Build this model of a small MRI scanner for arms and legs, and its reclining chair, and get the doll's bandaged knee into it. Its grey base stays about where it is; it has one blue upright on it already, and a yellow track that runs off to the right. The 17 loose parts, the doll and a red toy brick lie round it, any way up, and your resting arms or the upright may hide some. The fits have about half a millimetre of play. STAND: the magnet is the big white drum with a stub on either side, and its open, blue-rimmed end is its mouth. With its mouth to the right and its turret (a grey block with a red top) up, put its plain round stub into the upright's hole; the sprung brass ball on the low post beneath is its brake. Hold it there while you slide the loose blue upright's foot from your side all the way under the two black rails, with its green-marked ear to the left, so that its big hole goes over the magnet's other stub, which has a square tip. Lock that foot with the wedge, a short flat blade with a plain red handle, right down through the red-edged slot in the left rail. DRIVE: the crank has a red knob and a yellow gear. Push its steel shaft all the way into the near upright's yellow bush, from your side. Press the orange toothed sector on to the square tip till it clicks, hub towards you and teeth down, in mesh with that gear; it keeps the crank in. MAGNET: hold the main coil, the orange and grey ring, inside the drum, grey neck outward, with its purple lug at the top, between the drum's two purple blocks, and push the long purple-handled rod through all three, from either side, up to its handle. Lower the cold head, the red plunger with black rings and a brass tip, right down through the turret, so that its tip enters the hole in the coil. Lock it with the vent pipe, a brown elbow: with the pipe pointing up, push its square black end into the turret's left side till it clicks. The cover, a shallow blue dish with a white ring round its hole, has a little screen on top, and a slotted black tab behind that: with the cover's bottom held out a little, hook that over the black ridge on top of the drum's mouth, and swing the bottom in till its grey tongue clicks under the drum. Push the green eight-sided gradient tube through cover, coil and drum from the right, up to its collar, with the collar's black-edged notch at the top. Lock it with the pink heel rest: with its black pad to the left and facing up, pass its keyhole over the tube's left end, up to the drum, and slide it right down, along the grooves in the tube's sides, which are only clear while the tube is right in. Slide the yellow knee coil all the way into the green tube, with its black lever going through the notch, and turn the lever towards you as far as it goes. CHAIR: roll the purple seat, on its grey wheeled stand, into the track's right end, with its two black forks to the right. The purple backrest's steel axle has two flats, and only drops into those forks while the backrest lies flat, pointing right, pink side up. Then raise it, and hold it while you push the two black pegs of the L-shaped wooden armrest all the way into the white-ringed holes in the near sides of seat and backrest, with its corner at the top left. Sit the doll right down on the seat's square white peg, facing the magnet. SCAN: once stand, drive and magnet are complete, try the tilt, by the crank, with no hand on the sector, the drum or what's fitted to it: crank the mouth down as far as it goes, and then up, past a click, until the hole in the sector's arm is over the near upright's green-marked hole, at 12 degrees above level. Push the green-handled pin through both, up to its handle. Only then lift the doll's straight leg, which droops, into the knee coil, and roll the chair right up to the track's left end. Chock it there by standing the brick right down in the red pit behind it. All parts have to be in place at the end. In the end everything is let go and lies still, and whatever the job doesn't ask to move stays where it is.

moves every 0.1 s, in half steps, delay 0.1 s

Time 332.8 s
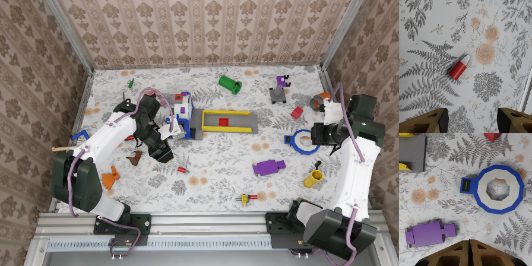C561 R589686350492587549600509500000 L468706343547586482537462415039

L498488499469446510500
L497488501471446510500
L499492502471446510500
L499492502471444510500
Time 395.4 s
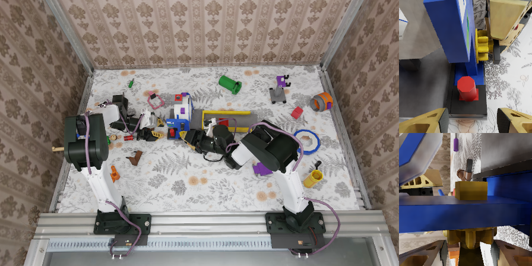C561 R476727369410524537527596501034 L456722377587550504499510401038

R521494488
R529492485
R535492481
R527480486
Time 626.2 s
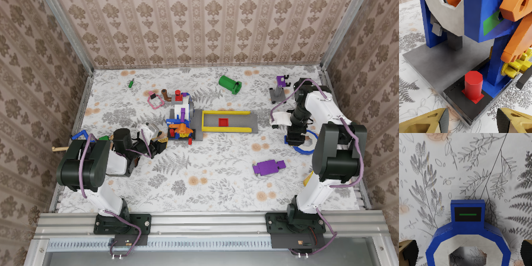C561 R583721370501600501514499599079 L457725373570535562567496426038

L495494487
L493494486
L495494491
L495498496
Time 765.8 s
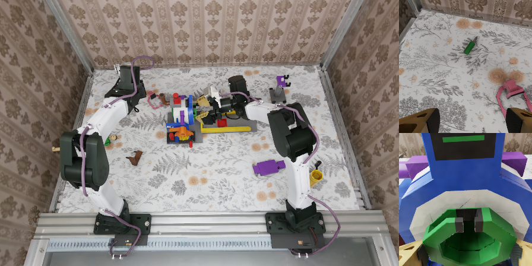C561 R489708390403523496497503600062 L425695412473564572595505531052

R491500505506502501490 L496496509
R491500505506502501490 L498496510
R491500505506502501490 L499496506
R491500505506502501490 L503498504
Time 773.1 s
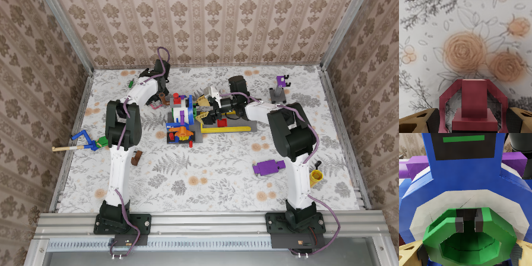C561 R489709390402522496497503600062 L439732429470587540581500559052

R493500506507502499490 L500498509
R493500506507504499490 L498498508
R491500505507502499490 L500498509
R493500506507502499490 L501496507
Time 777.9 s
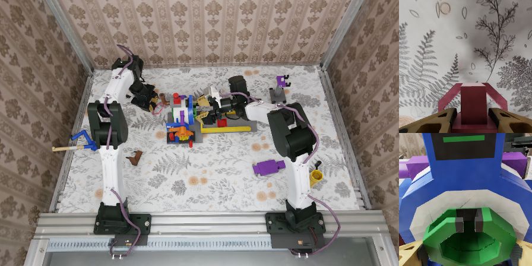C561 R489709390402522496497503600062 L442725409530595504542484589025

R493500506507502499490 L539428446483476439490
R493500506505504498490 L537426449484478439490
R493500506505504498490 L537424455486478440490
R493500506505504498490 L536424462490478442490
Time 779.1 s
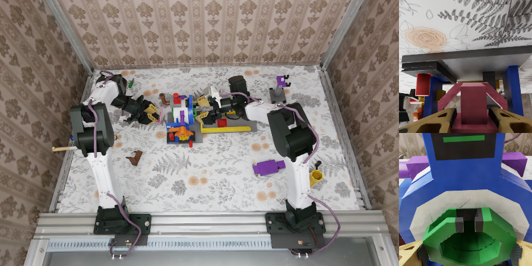C561 R489709390402522496497503600062 L448720392574567496506499600026

R493500506505504498490 L519432487502486463490
R493500506505504498490 L519432487503486466490
R493500506505504498490 L518432491505488467490
R493500506505504498490 L515432492505488467490
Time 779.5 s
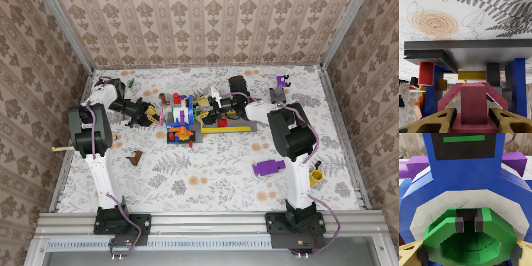C561 R489709390402522496497503600062 L449719389580560498501503600026

R493500506505504498490 L515434492505488467490
R493500506505504498490 L526436492505490471490
R493500506505504498490 L537436497508494475490
R493500506505504498490 L542436500510496478490
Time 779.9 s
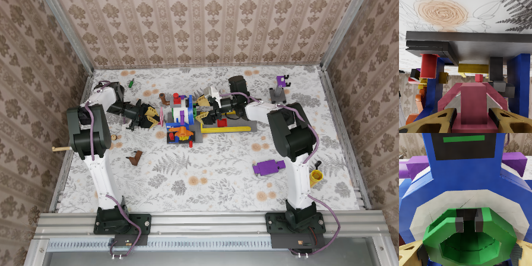C561 R489709390402522496497503600062 L450719388584555500497506600026

R493498506507504499490 L539438501511498481490
R493500506505504498490 L542440496509498480490
R493500506505504498490 L539440497509498480490
R493500506505504498490 L537442496509498480490
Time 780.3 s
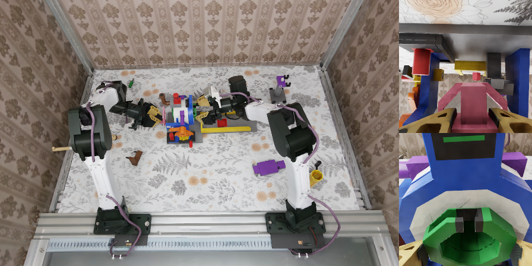C561 R489709390402522496497503600062 L452718389584554501496505600026

R493500506505504498490 L537440497509500480490
R493500506505504498490 L539440497509500480490
R493500506505504498490 L536440495509500482490
R493500506505504498490 L530442492509500482490
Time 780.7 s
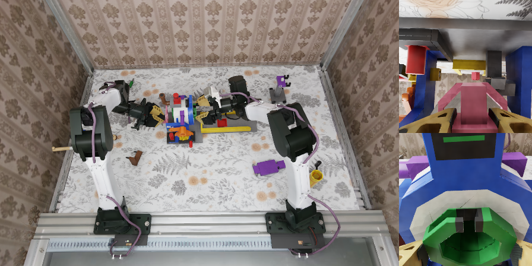C561 R489709390402522496497503600062 L455718389584554502495505600026

R493500506505504498490 L525440494509500482490
R493500506505504498490 L521442492509502482490
R493500506505504498490 L521444492509502482490
R493500506505504498490 L521444492509502482490
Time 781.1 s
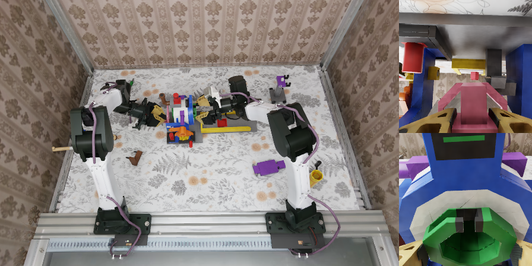C561 R489709390402522496497503600062 L456718389584554502494505600026

R493500506505504498490 L520448492509502482490
R493500506505504498490 L514460493505502485490
R493500506505504498490 L509480495503500488490
R493500506505504498490 L505496498499500493490
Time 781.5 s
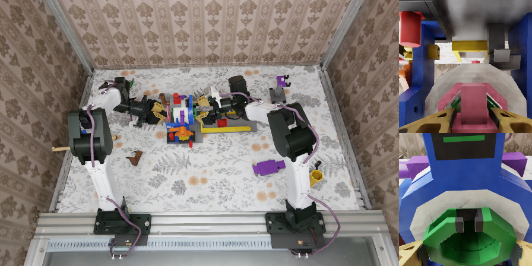C561 R489709390402522496497503600062 L458711388588548504495501600026

R493500506505504498490
R493500506505504498490
R493500506505504498490
R493500506505504498490
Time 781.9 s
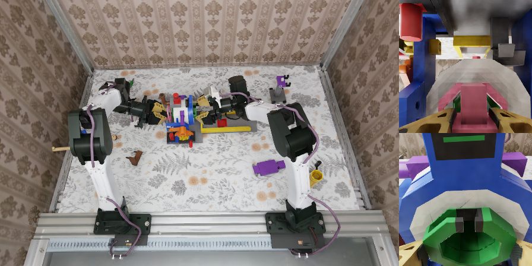C561 R489709390402522496497503600062 L459711388588546504495502600026

R493500506505504498490
R493500506505502498490
R493500506505504498490
R493500506505504498490
R493500506505504498490
R493500506505504498490
R493500506505504498490 L500502504
R493500506505504498490 L503502508501500503490
R493500506505504498490 L504500511
R493500506505504498490 L506500512503500504490
R493500506505504498490 L504502511
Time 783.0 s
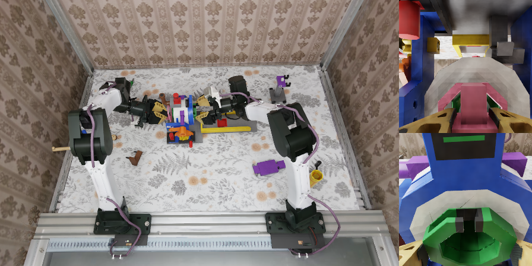C561 R489709390402522496497503600062 L459710388589546504495501600026

R493500506505504498490 L501506507
R493500506505504498490 L499506506
R493500506505504498490 L497506505
R493500506505504498490 L497506505
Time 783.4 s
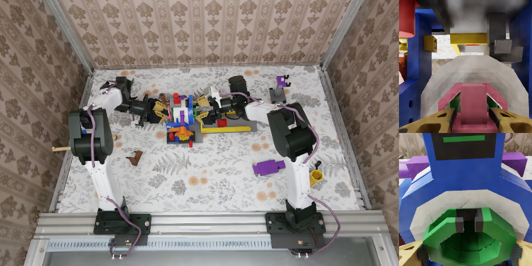C561 R489709390402522496497503600062 L460710389589546504495501600026

R493500506505504498490 L497506505
R493500506505504498490 L497506505
R493500506505504498490 L498508504
R493500506505504498490 L497510501
R493500506505504498490 L498508499
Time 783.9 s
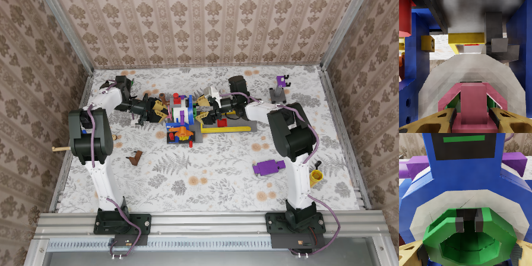C561 R489709390402522496497503600062 L460710390588547505495500600026

R493500506505504498490 L500508500
R493500506505504498490 L500506500
R493500506505504498490 L500506500
R493500506505504498490 L500506500
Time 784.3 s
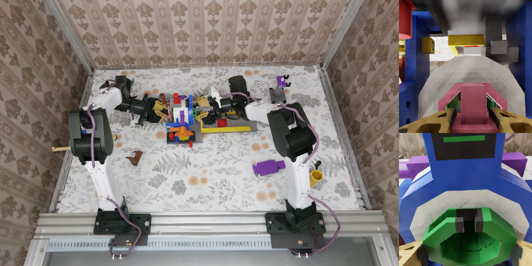C561 R489709390402522496497503600062 L460710390588548505495500600026

R493500506505504498490 L500504500
R493500506505504498490
R493500506505504498490
R493500506505504498490
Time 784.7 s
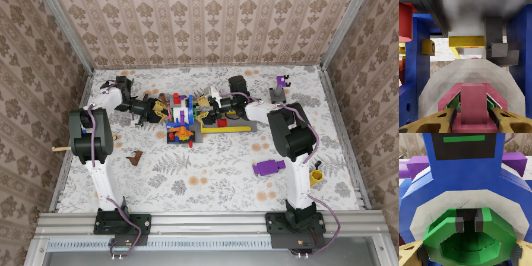C561 R489709390402522496497503600062 L460710390588548504495500600026

R493500506505504498490
R493500506505504498490 L503500499
R493500506505504498490 L504500500
R493500506505504498490 L507500499
R493500506505504498490 L509500500
R493500506505504498490 L509502500
R493500506505504498490 L507502499
R493500506505504498490 L505502498
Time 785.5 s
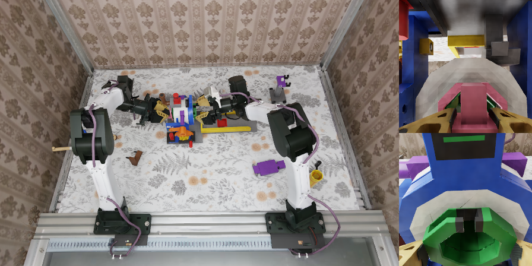C561 R489709390402522496497503600062 L461710390588548504495500600026

R493500506505504498490 L508502497
R493500506505504498490 L508502497
R493500506505504498490 L506500496
R493500506505504498490 L506500496
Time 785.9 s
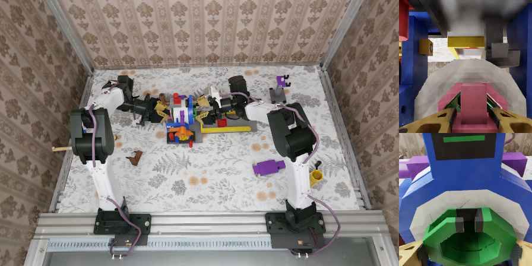C561 R489709390402522496497503600062 L461711390587548504495501600026

R493500506505504498490 L507500494
R493500506505504498490 L506500496
R493500506505504498490 L506500496
R493500506505504498490 L506500496
R493500506505504498490 L505498498
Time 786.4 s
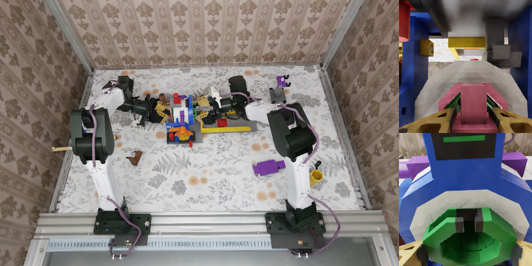C561 R489709390402522496497503600062 L461711390588548504495502600026

R493500506505504498490
R493500506505504498490
R493500506505504498490 L492498498
R493500506505504498490 L491498500
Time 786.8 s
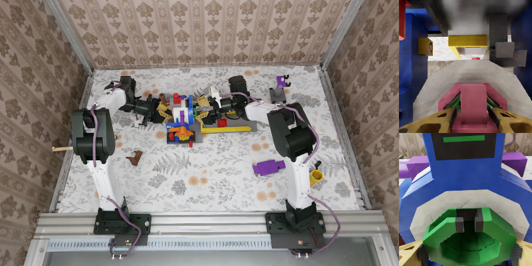C561 R489709390402522496497503600062 L463711390588547503496501600026

R493500506505504498490 L492498498
R493500506505504498490 L494498499
R493500506505504498490 L496498498
R493500506505504498490 L496498498
R493500506505504498490
R493500506505504498490 L498500499
R493500506505504498490 L498502499
R493500506505504498490
R493500506505504498490 L499504502
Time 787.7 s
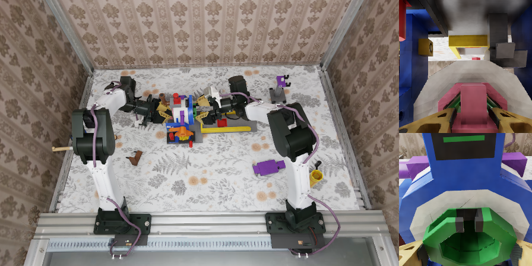C561 R489709390402522496497503600062 L463711390588547504496500600026

R493500506505504498490 L497504501
R493500506505504498490 L495504502
R493500506505504498490 L492504503502498501490
R493500506505504498490 L490504502
R493500506505504498490 L490504502
R493500506505504498490 L490504502
R493500506505504498490 L488504503
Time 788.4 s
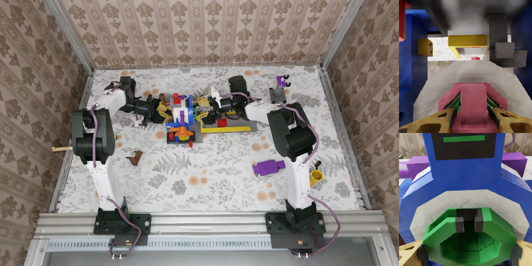C561 R489709390402522496497503600062 L463711390588547504496500600026

R493500506505504498490 L488504503
R493500506505504498490 L486504502
R493500506505504498490 L486504502
R493500506505504498490 L486504502
R493500506505504498490 L490504502
R493500506505504498490 L496506500
R493500506505504498490 L496506500499500502490
R493500506505504498490 L495506502
R493500506505504498490 L495506502497500501490
R493500506505504498490 L495506502495500502490
R493500506505504498490 L496506503493500501490
R493500506505504498490 L496506503493500501490
R493500506505504498490 L496506503493500501490
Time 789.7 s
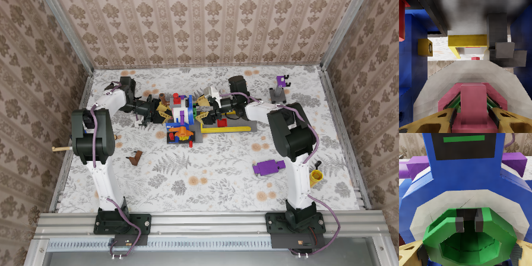C561 R489709390402522496497503600062 L463711390588547504495500600026

R493500506505504498490 L496508503496500500490
R493500506505504498490 L496508503
R493500506505504498490 L497510501498500499490
R493500506505504498490 L504508502
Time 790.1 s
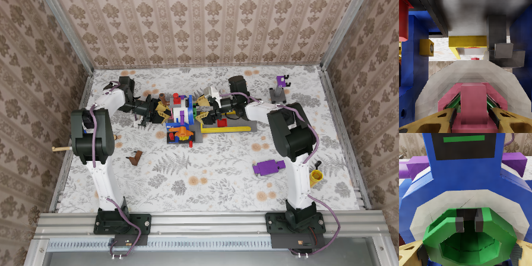C561 R489709390402522496497503600062 L462711390588548504495501600026

R493500506505504498490 L504508502503502499490
R493500506505504498490 L504510500
R493500506505504498490 L504510500504500500490
R493500506505504498490 L504510500504500500490
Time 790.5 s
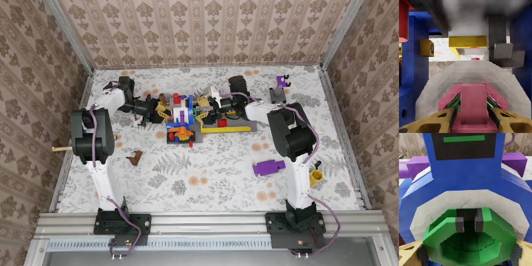C561 R489709390402522496497503600062 L462711390588548504495500600026

R493500506505504498490 L504510500506500501490
R493500506505504498490 L503510499506500501490
R493500506505504498490 L502510496507500503490
R493500506505504498490 L501510498505500504490
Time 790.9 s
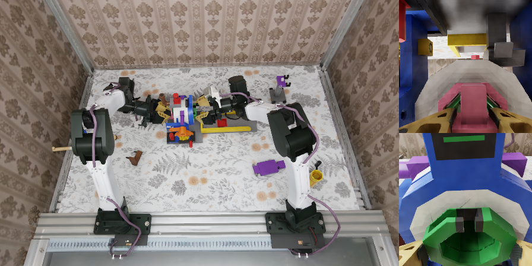C561 R489709390402522496497503600062 L462711390589545505495499600026

R493500506505504498490 L498508499501500507490
R493500506505504498490 L496508500500500509490
R493500506505504498490 L496508500498500510490
R493500506505504498490 L496508503498498510490
R493500506505504498490 L496508503496498509490
R493500506504504500490 L496508503496500509490
R493500506505504498490 L496508503496500509490
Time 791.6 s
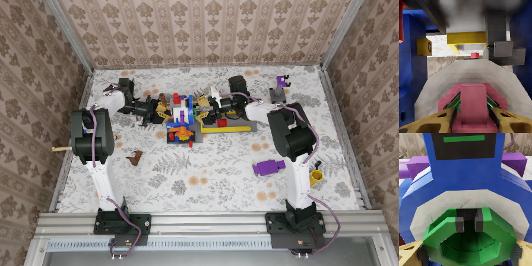C561 R489708390402522496497503600062 L463711390590544505495498600026

R493500506505504498490 L496508503497500507490
R493500506505504498490 L496508503
R493500506505504498490 L496508503
R493500506505504498490 L496508503
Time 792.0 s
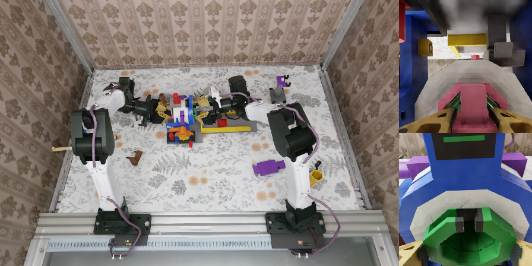C561 R489708390402522496497503600062 L462711390589545505495499600026

R493500506505504498490 L496508503
R493500506505504498490 L496508503
R493500506505504498490 L499508502
R493500506505504498490 L499508502
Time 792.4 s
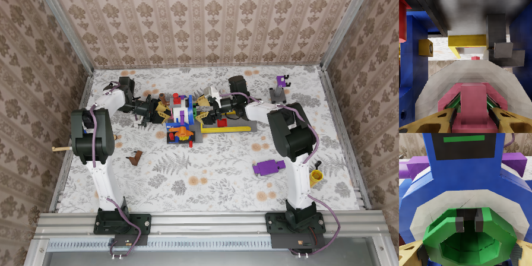C561 R489708390402522496497503600062 L462711390588547504496499600026

R493500506505504498490 L499508502
R493500506505504498490 L499508502
R493500506505504498490 L502508501
R493500506505504498490 L499506502
R493500506505504498490 L496506503499498497490
R493500506505504498490 L496506503
R493500506505504498490 L499506502
R493500506505504498490 L503506499
R493500506505504498490 L507506499499500497490
R493500506505504498490 L508506497
R493500506505504498490 L508506497
R493500506505504498490 L505506498
R493500506505504498490 L504506500
R493500506505504498490 L505506498
R493500506505504498490 L507506499
R493500506505504498490 L502506501
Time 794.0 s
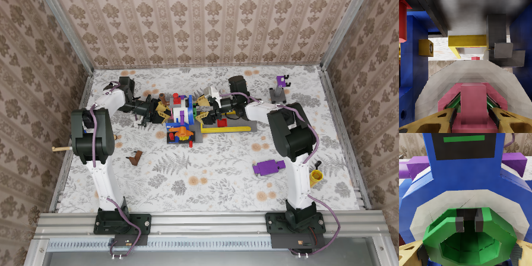C561 R489708390402522496497503600062 L462711390588547504496500600026

R493500506505504498490 L497506501
R493500506505504498490 L497508501497498496490
R493500506505504498490 L499508502495498497490
R493500506505504498490 L502508501495500497490
R493500506505504498490 L502508501493500497490
R493500506505504498490 L502508501493500497490
R493500506505504498490 L502508501492500498490
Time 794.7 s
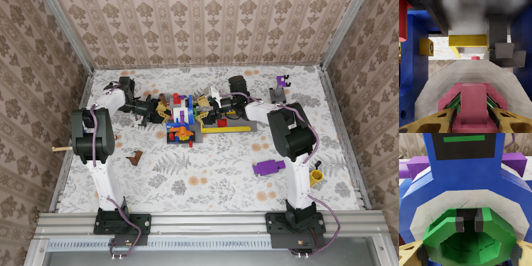C561 R489708390402522496497503600062 L462711390589546504495501600026

R493500506505504498490 L502508501496500498490
R493500506505504498490 L502508501
R493500506505504498490 L501508503500500500490
R493500506505504498490 L500510500500500500490
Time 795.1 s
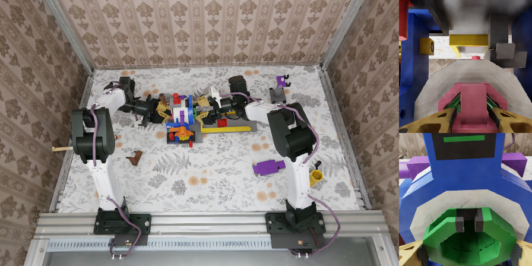C561 R489708390402522496497503600062 L463711390589546503496502600026

R493500506505504498490 L500510500503500499490
R493500506505504498490 L500510500
R493500506505504498490 L504510497504500500490
R493500506505504498490 L506510496506500501490
R493500506505504498490 L504510497506500501490
R493500506505504498490 L501510498507500503490
R493500506505504498490 L499510497508500506490
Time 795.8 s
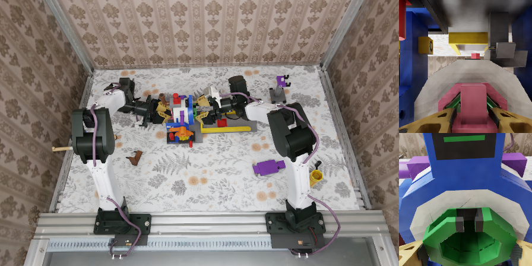C561 R489708390402522496497502600062 L463712390590543504495502600026

R493500506505504498490 L499510497510500507490
R493500506 L499510497507500508490
R493500506 L499510497506500507490
R493500506 L499512497503500508490
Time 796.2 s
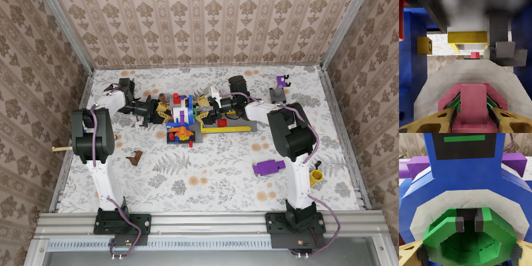C561 R489708390402522496497502600062 L463712390590543504495500600026

R493500506 L498512499501500507490
R493500506 L498512499501500507490
R493500506 L498512499498500508490
R493500506 L498512499498500508490
R493500506 L498512499498500508490
R493500506 L498512499498500508490
R493500506 L498512499499500506490
R493500506 L498512499499500506490
R493500506 L498512499499500506490
R493500506 L498512499498500508490
R493500506 L498512499498500508490
R493500506 L498512499499500506490
R493500506 L498512499499500506490
R493500506 L498512499498500508490
R493500506 L498512499498500508490
R493500506 L498512499499500506490
R488500503 L498510499500500509490
R482500500504502500490 L498510499499500511490
R482500500 L498510499499500511490
R482500500 L498508499499500511490
R482500500 L500508500498500513490
R482500500 L499508502500500513490
R482500500 L499506502500500513490
R482500500 L499506502501500512490
R482500500 L502508501501500512490
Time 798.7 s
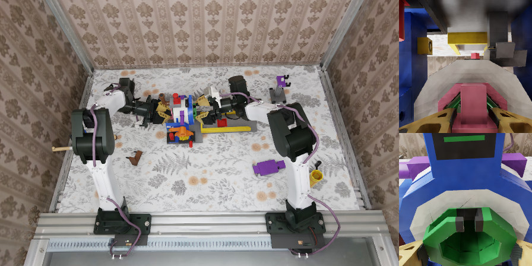C561 R489708390402522496497502600062 L463712390590543504495501600026

R482500500 L502508501501500512490
R482500500 L504508502501500512490
R482500500 L504508500499500511490
R482500500 L504508500499500511490
R482500500 L506508501499500511490
R482500500 L507508499499500511490
R482500500 L507508499499500511490
R482500500 L507508499501500512490
R482500500 L506508501501500512490
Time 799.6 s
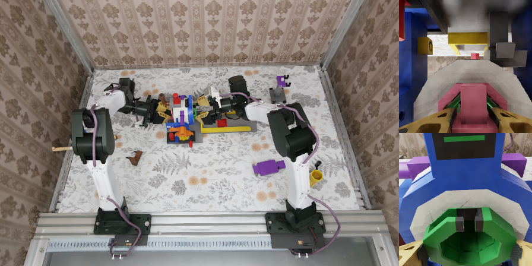C561 R489708390402522496497502600062 L463712390590544504495501600026

R482500500 L506508501501500512490
R482500500 L506508501501502512490
R482500500 L506508501501502512490
R482500500 L507508499501502512490
R482500500 L506508501502502510490
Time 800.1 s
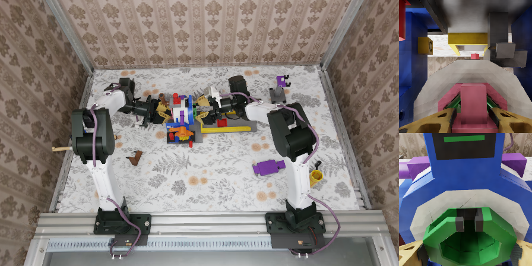C561 R489708390402522496497502600062 L463712390590544504495502600026

R482500500 L506508501502502510490
R482500500 L506508501502502510490
R482500500 L506508501502502510490
R482500500 L506508501502502510490
R482500500 L506508501502502510490
R482500500 L500508500501500512490
R482500500 L495510502500500513490
R482500500 L495510502500500513490
R482500500 L495510502500500513490
R482500500 L494510504500498513490
R482500500 L494510504500496513490
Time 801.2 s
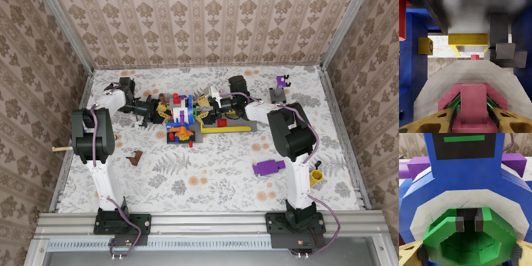C561 R489708390402522496497502600062 L463712390589545504495502600026

R482500500 L493510506498496513490
R482500500 L494512504497494512490
R482500500 L493512506496494514490
R482500500 L493512506498494514490
R482500500 L493512506498494514490
R482500500 L494512504500496513490
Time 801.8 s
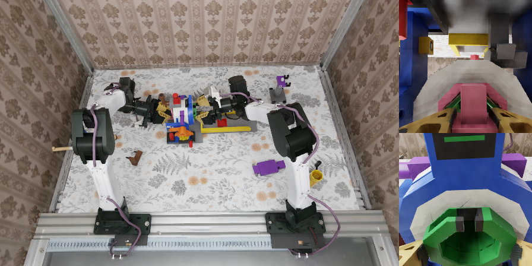C561 R489708390402522496497502600062 L463712390589545504494503600026

R482500500 L492514503502498514490
R482500500 L492514503504500515490
R482500500 L493514501505502513490
R482500500 L496514500507504514490
R482500500 L498514499507506514490
R482500500 L498514499508506515490
R482500500 L496514498509508513490
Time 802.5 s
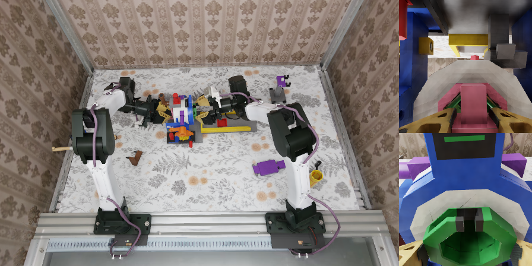C561 R489708390402521496497502600062 L463712390589546504495503600026

R482500500 L497514496507508512490
R482500500 L497514496507508512490
R482500500 L497514496505504509490
R482500500 L497516496503504508490
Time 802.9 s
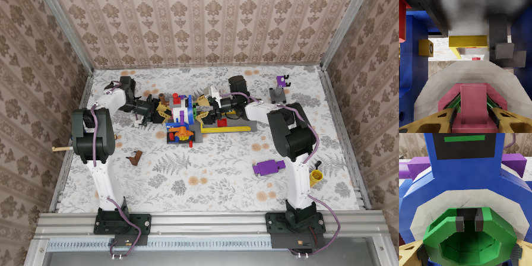C561 R489708390402521496497502600062 L463711390588547503496500600026

R482500500 L499516497503502508490
R482500500 L498516499500500509490
R482500500 L498516499500500509490
R482500500 L498516499498498508490
R482500500 L498516499498498508490
R482500500 L498516499498498508490
R482500500 L498516499498498508490
R482500500 L498516499500500509490
R482500500 L498516499501500507490
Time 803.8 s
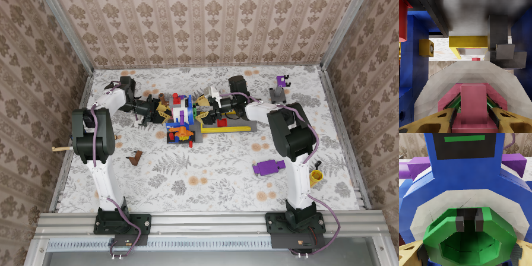C561 R489708390402521496497502600062 L463712390588547503496501600026

R482500500 L498516499501500507490
R482500500 L498516499500500509490
R482500500 L498516499500500509490
R482502500 L498516499501500507490
R482500500 L498516499501500507490
R482500500 L498516499501500507490
R482500500 L498516499501500507490
R482502500 L498516499501500507490
R482500500 L496512500502498505490
R482502500 L495508502501498503490
R482502500 L495504502
R482502500 L497500501501498498490
R482502500 L503498499
R482500500 L507496499502500496490
R482500500 L512496499
R482502500 L513496500
R482500500 L513496502
R482500500 L511496501
R482502500 L511494501
R482500500 L510494502506502496490
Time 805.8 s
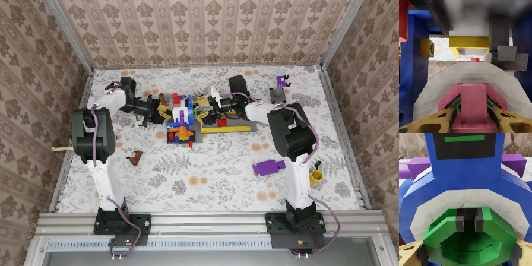C561 R489708390402521496497502600062 L463712390588548503495503600026

R482502500 L511486501505502494490
R482502500 L511484501506502492490
R482500500 L511484501506502492490
R482500500 L511482501505502494490
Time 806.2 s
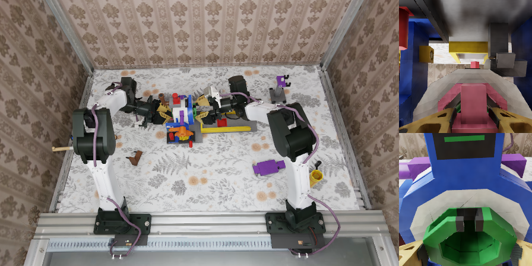C561 R489708390402521496497502600062 L463714390587549504494502600026

R482502500 L509482500505502494490
R482502500 L509482500503502493490
R482502500 L509482500503502495490
R482502500 L509482500503502495490
R482500500 L509482500503502495490
R482502500 L502488501
R482502500 L496494503504500497490
R482502500 L496496503
R482502500 L495500502
R482502500 L495504502503500499490
R482502500 L497508501
R482502500 L498512499502502501490
